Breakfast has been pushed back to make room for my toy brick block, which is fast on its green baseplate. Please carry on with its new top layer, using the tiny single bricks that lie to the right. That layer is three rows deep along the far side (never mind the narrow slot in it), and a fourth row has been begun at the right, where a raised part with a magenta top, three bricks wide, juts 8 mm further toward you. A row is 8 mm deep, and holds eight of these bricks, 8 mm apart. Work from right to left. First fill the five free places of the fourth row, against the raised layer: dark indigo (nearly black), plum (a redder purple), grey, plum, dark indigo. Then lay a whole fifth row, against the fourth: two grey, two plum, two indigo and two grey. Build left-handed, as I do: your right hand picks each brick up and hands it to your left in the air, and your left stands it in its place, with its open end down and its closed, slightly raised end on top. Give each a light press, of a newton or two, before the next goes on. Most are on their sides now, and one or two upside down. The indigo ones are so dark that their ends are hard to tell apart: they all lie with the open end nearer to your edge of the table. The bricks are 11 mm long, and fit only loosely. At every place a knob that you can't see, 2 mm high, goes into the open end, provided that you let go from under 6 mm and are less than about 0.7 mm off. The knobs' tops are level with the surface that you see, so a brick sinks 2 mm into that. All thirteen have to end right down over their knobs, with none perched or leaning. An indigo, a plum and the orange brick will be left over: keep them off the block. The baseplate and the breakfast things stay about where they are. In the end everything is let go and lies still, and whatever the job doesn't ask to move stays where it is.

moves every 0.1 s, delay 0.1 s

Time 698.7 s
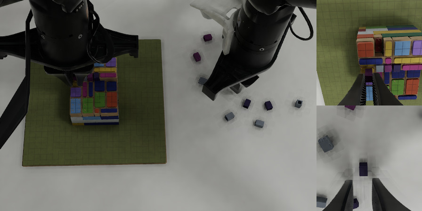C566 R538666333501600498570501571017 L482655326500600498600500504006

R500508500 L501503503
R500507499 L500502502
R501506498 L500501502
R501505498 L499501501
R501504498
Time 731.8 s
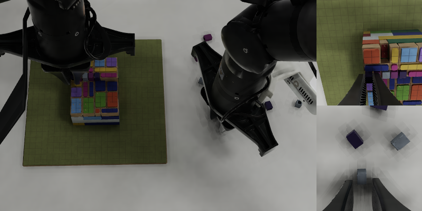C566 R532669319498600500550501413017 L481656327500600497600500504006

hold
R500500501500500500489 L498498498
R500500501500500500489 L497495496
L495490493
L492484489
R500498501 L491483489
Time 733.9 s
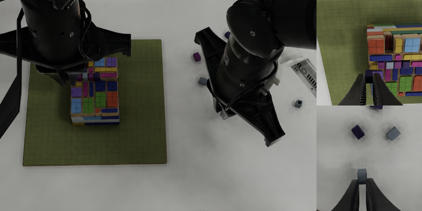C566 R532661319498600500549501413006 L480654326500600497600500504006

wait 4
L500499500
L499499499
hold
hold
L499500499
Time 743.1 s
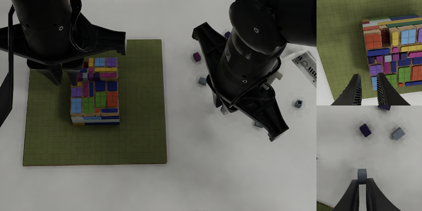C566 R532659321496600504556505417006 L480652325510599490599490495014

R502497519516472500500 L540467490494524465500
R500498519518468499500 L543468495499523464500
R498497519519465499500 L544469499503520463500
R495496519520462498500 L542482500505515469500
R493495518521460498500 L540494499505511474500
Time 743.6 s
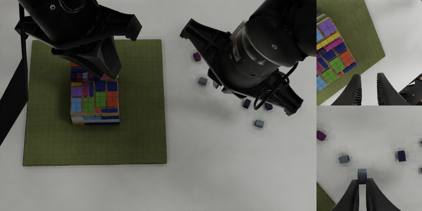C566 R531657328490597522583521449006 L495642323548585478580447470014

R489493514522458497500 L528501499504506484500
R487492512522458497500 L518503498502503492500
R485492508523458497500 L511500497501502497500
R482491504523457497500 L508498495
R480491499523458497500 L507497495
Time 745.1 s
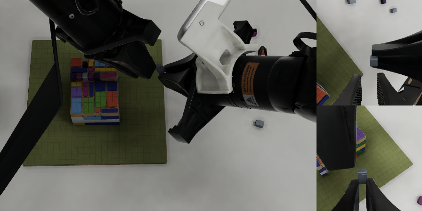C566 R510647325438568539549494587006 L504643323561577479567436462014

R495503496503495501500
R498504496
R498504496
R498504496
R499504496
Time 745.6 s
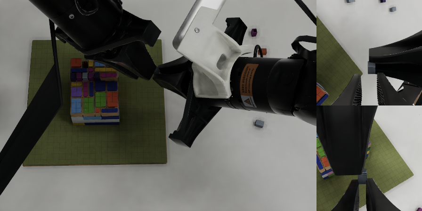C566 R509647324436566539544490589006 L504643323561576478567436462014

R499504497
R499502498
hold
hold
hold
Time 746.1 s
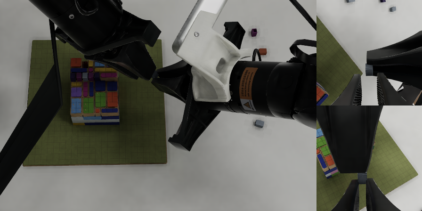C566 R508648323435565538543491590006 L504643323561576478567436462014

L501501500
L502503500
L503504499
L504505499
L504506499
L504507499
L504507499
L503508499
L502508499
L502508499
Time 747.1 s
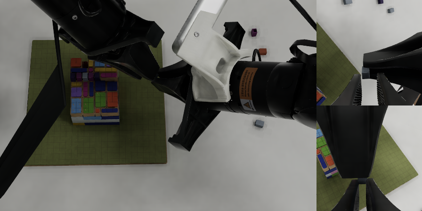C566 R508648323435565538543491590006 L505643323561576478566436461014

L502508499
L501508499
L501506499
L500504499
hold
hold
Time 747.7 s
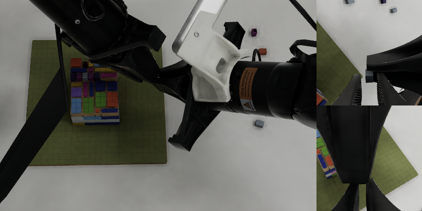C566 R508648323435565538543491590006 L506645323561576478567436462014

hold
hold
L500500500499500500492
L500500499499500500492
hold
hold
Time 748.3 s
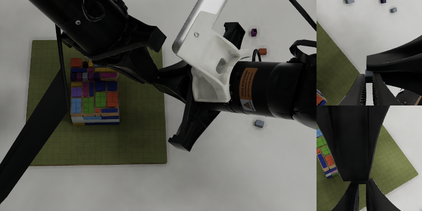C566 R508648323435566538543491590006 L506645323561576478567436462006

hold
hold
L500500500500500500506
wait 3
R500500500500500500514
R500500500500500500510
R500500500500500500505
hold
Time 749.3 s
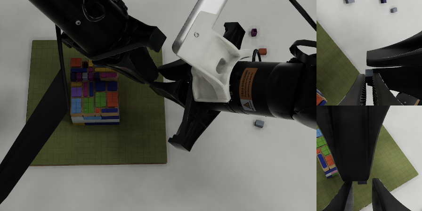C566 R508648323435566538543491590017 L506645323561576478567436462006

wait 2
R512498503500502496500 L491496498498498506500
R525496505501504491500 L482492496495496512500
R541500514502507482500 L475496492494492522500
R553507522502510475500 L472501489494490529500
R563515522498510468500 L474506493498485534500
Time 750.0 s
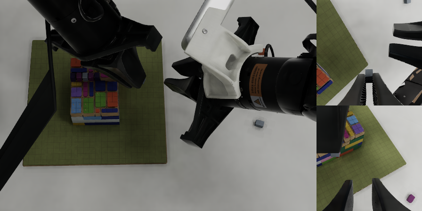C566 R515648325444572541545485588017 L501645320550583475578444471006

R567517519495509464500 L475509497502481536500
R564517505486506464500 L479508507508478533500
R559518490479502466500 L483507514513477530500
R544519472472498473500 L492508520515480524500
R534520463468494479500 L499511524516482518500
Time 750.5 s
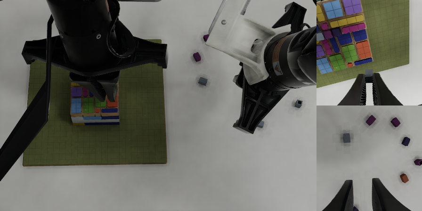C566 R538655328486593533540475588017 L493650319512598485599487493006

R522520463471493487500 L502511520512489511500
R514520467474493493500 L503509515507494505500
R508515480484496497500 L504504512505498501500
R505510492492498498500 L505502510504500500500
R504505499 L504500509504500499500
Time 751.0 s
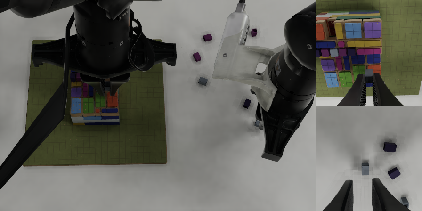C566 R546663316500600501529499596017 L492654323499600494600501504006

R503503502 L504500508503500499500
R503502503 L503499508503500499500
R503502503 L502499507503500500500
R503501503 L502498507503500500500
R503500503 L502498507503500500500
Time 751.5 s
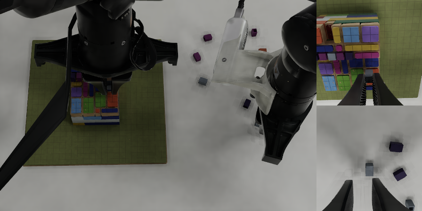C566 R546664315501600499529501596017 L493654323499600495600501505006

R503500504 L502499506
R503500503 L501499504
R502500503 L501500501
R501499502
R500499502
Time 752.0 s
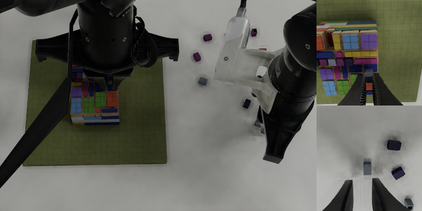C566 R547664315501600499530501595017 L493654325499600497600501505006

hold
hold
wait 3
R502502500 L500501500
R503504501 L501502500
R503508501 L502504501
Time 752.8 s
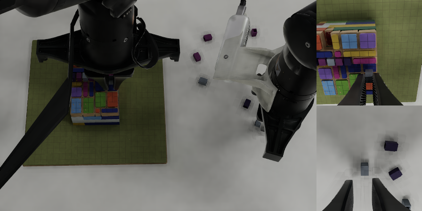C566 R547664316501600499530500595017 L493654325499600497600501505006

R502510502 L502504502
R501511501 L503504502
R501510500 L503503503
R501508499 L502502502
R501507498 L502502502
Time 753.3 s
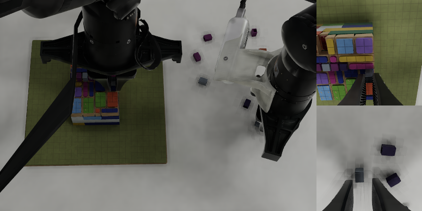C566 R547668317501600500530500595017 L494656325499600497600501504006

R502506497 L501501501
R502505496
R502504496
R502503496
R502502496
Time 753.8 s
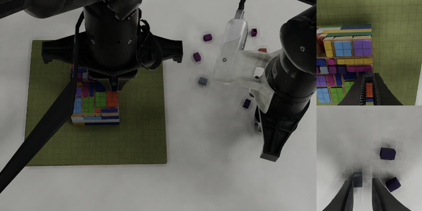C566 R547669318501600500530500595017 L494656326499600497600501505006

R502502496
R502502497
R501501498
hold
hold
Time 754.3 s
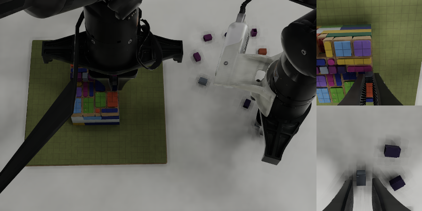C566 R548669317501600499530500595017 L495656326499600497600501505006

hold
hold
R500500500500500500489 L500500500500500500514
R500500500500500500489 L500500500500500499508
hold
hold
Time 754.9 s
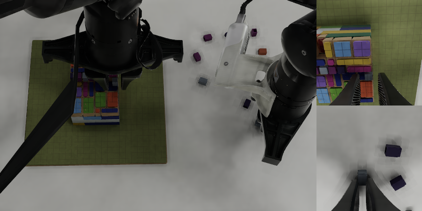C566 R548669317501600499530500595006 L495656326500600498600500505015

hold
hold
R500500500500500501506
hold
hold
R500498500 L499498500
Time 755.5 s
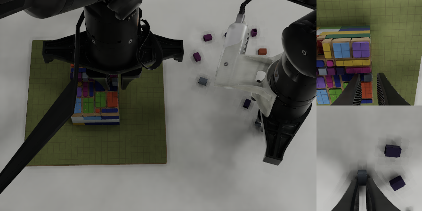C566 R548669317501600499529500596006 L495656326500600498600500504014

R500496500 L499495500
R500490500 L494492498
R499484499 L488489496
R499480499 L486490494
R499479499 L486493495
R498481500 L492498498
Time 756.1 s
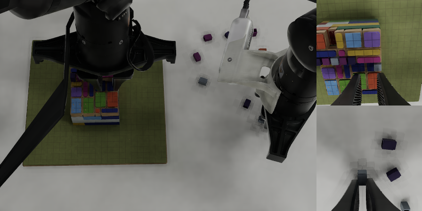C566 R548666317501600500529500596006 L492654324500600498600500504014

R497484502 L498501501
R497489502 L501502503
R496492502 L502503504
R496494502 L502504503
R496494502 L502504503
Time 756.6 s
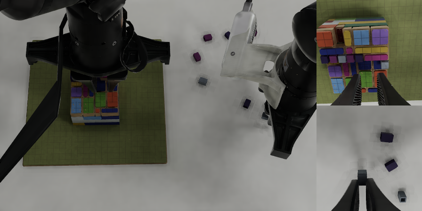C566 R549663316501600499529500596006 L491654324500600498600500504014

R496494502 L502503503
R496494502 L502502503
R497496501 L502501503
R498497501 L502501503
L501500502
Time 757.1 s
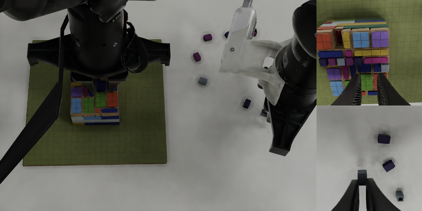C566 R548662317501600500530500595006 L491655324500600498600501504014

hold
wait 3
L501501501
L502503502
L502503502
L502503501
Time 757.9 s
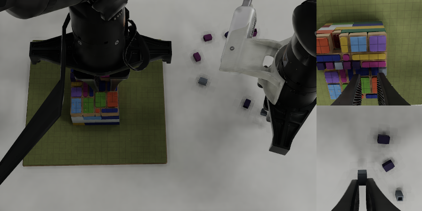C566 R548661317500600499530500595006 L491656325500600498600500504014

L501502501
L500503500
L500504500
L500506500
L499506499
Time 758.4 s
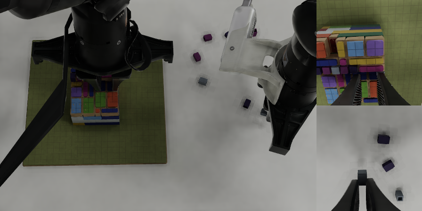C566 R548661317500600499530500595006 L492656326500600498600500504014

L499506499
L499506498
L499505498
R500496503502501500500 L498503498
R499492507505502500500 L498502498
R497491515510504501500 L498498498
R495492522515505502500 L498495498
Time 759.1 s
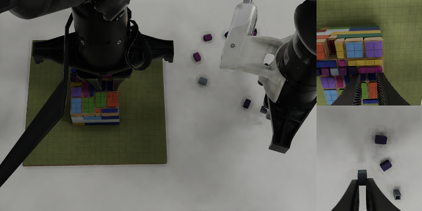C566 R548660318500600502531498595006 L492656326501600498600499504014

R490493528520506505500 L498483495496504498500
R485494530522506508500 L498472493492508494500
R477493527522505513500 L501467489489515485500
R470491525522504517500 L504466486487520478500
R461488518520501522500 L510468487490523471500
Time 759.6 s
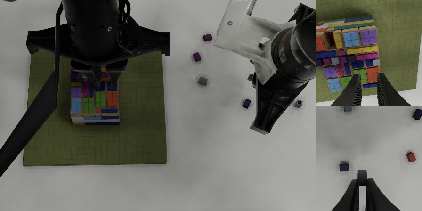C566 R542656328491596527540478589006 L492651325510599490599489495014

R454486511518499526500 L514470488492524467500
R450486501513496528500 L517473492498523465500
R449485493509495528500 L519475495502520464500
R452486486504494526500 L522486497506515469500
R455487481501493525500 L525495498508510474500
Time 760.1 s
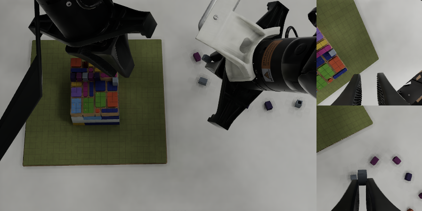C566 R525651331461580545547476585006 L498642323548584476579447471014

R460490478498492522500 L520500498506506484500
R465493478497493519500 L513502497503503492500
R472499482496494514500 L506502496500502497500
R477504486497496511500 L504502494
R486505490498498506500 L503502493
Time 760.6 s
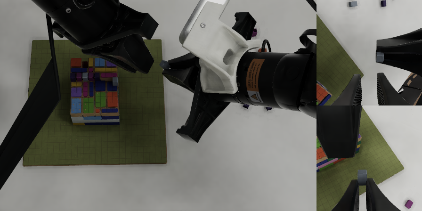C566 R511647326438567541545488589006 L504642325561576479567436462014

R493505493498499504500 L503501493
R497505495 L503501493
R498505495 L503500493
R499505495 L502500493
R499505495 L502500492
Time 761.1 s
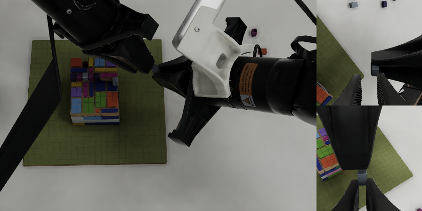C566 R509647325435565540544490589006 L504643325561576479567436463014

R499504496 L502500494
R500502497 L501499496
L501498498
L500499498
hold
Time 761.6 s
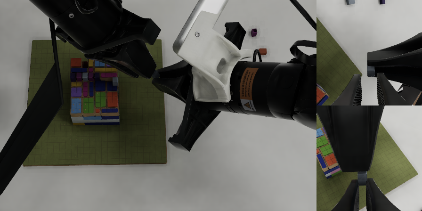C566 R508648323435565538544491589006 L504643323561576478567436462014

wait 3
L501500499
L503501498
L504502498
L504503498
L503504500
L503504501
L502505503
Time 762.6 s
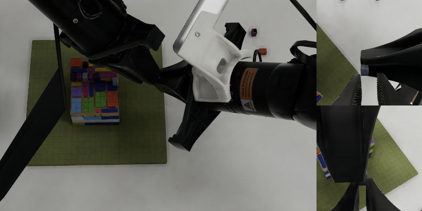C566 R509648323435565538544492589006 L506643321561575477566435462014

L502505503
L501505503
L501505503
L500505503
L500505503
L500505503
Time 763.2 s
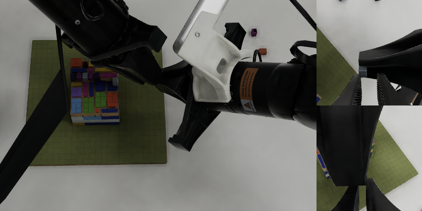C566 R509648323435565538544492589006 L506643321562575477566435462014

L500504503
L500503502
hold
hold
hold
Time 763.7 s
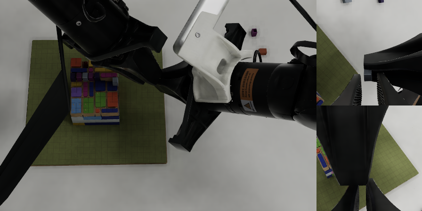C566 R509648323435566538544492589006 L506645322561576478566435462014

hold
hold
hold
L500500500
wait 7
L500501500
hold
hold
L500502500
hold
hold
hold
hold
hold
hold
L500500500500500501492
L500500500500500500492
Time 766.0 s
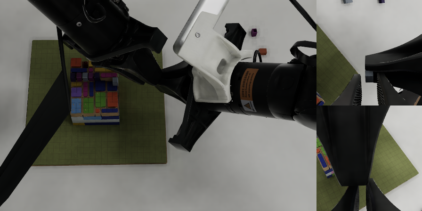C566 R509648323435566538544492589006 L506645322561576478566435462012

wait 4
L500500500500500500506
hold
hold
hold
R499500500500500500514
R500500500500500500510
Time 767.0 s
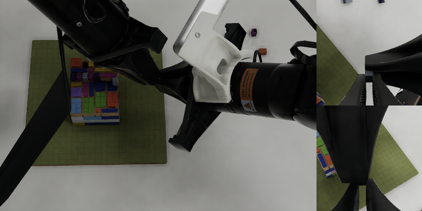C566 R509648323435566538544492589008 L506645322561576478566435462006

R500500500500500500505
hold
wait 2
R509496506499504498500 L490496498498498506500
R518492512497508497500 L481492495495496512500
R527494526495515494500 L473496491493492522500
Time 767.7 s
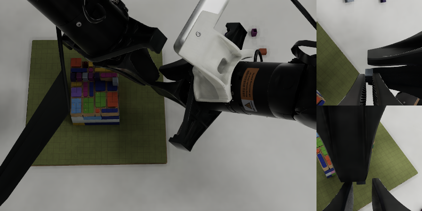C566 R509647324436566539545492589017 L505645322559577477569437464006

R534499538494521492500 L470499488494490529500
R541504546492527490500 L471504492498485534500
R546507549491531490500 L471507496501481536500
R550512547486536491500 L475506505507478534500
R553517544483538491500 L478505512511477531500
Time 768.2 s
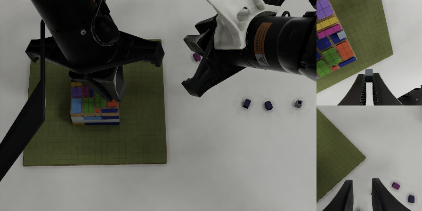C566 R522645340456574551569491572017 L495649317527594479593469483006

R551522533479538492500 L487506519514479524500
R548524524477537494500 L494508523515482518500
R540527513475532496500 L499509519511489511500
R533529506475530498500 L502507514506494506500
R525532499477524500500 L503503511504498502500
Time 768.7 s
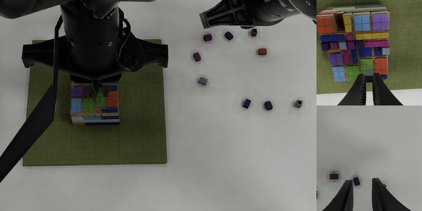C566 R538652355488589543595497532017 L490653322501600495600499503006

R519534495480519501500 L503501509503499500500
R513527495487511500500 L502499507
R508519495492506500500 L502499507
R505512497496502500500 L502498506
R504508498497502500500 L502498506
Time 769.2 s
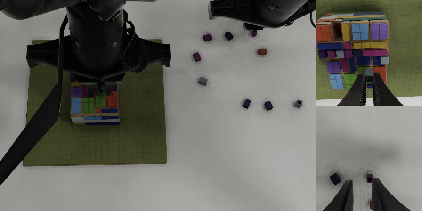C566 R544661355495596528599501514017 L491654323500600495600500504006

R504507498 L501498506
R503506498 L501497506
R503506498 L501498505
R503506498 L501499503
R503506498
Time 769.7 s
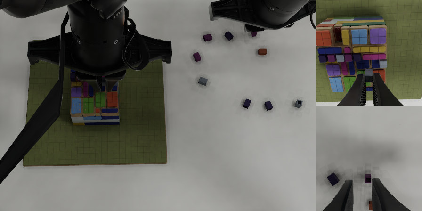C566 R544662355495596527599501513017 L491654324500600497600500504006

R503505498
R503505498
R502504499
R501503499
hold
